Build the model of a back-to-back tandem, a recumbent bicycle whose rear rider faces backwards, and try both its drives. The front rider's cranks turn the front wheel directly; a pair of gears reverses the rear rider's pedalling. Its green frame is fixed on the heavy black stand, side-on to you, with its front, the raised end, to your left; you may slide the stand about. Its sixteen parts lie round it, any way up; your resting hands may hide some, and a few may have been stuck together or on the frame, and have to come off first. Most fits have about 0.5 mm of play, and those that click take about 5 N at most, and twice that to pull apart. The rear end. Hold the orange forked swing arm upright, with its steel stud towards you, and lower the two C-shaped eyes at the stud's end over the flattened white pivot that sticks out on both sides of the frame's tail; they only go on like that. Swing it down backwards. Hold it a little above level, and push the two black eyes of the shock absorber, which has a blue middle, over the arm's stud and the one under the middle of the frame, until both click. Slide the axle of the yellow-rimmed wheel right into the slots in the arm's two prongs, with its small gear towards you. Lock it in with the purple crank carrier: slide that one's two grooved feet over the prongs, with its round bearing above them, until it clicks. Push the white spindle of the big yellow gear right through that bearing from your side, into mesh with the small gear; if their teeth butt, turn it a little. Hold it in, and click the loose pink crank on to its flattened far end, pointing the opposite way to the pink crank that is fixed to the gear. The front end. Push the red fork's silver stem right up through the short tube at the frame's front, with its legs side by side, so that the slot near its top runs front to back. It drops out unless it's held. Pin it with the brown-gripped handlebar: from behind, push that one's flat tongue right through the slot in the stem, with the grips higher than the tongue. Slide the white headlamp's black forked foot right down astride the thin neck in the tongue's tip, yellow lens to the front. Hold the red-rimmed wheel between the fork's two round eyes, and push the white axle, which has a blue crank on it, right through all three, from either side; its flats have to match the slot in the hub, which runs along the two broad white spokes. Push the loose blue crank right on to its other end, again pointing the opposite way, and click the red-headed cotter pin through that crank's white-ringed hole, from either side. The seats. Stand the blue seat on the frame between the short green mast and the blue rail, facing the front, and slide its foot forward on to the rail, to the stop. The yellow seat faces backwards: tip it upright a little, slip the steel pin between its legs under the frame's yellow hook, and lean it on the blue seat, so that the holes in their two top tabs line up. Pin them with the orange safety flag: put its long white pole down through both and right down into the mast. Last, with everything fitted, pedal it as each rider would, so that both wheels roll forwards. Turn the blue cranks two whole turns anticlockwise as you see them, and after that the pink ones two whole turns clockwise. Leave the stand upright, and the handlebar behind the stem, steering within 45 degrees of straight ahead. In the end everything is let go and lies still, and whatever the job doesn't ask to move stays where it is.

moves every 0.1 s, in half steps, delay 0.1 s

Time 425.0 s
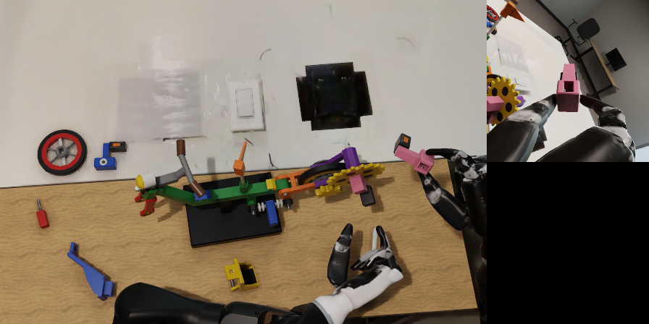C569 R564697327425514565530420552022e606753245 L551743315503503600599515496040e464737278

Re483508506 L514504505514496521500
Re481510506 L507510509516492526500e540442526
L509504507514496519500
L511496507518498520500
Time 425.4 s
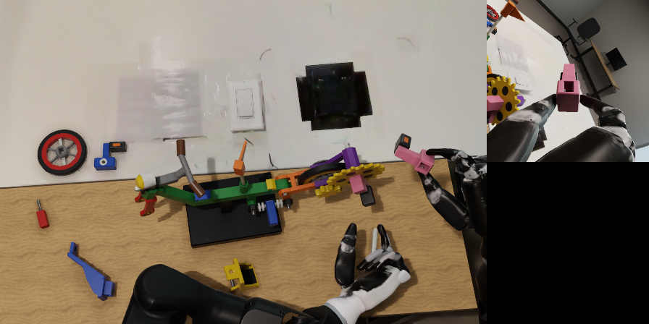C569 R564697327425514565530420552022e604754246 L553745316499495600595530503040e471728283

L505502511520492524500
L505500509516494518500
L507494509518496518500
L503496512520492524500e550446505
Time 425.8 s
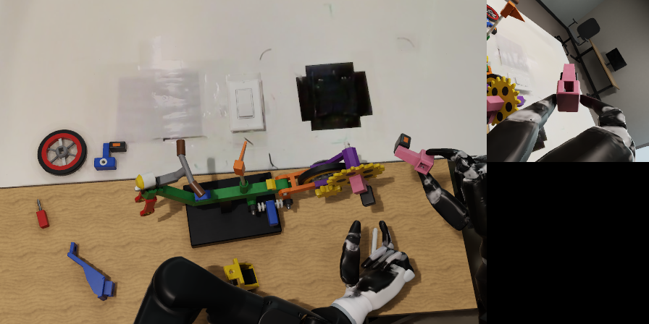C569 R564697327425514565530420552022e603754246 L554746318496485599591541510040e478721285

Re485508507 L505492509518494520500e546448504
Re485506507 L510486503511500507500
L506492501
hold
